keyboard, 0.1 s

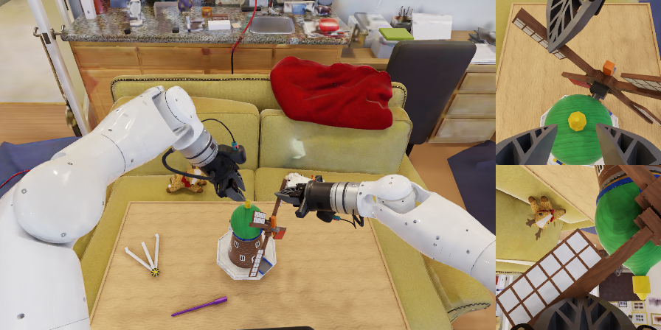R 100 654 606, -79 42 44, -49 0 -87, 0. L -7 629 577, 53 85 1, 1 0 -100, 29. Camera 979, 1 68 74, 100 -2 0

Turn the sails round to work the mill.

R> d4 f9 w4
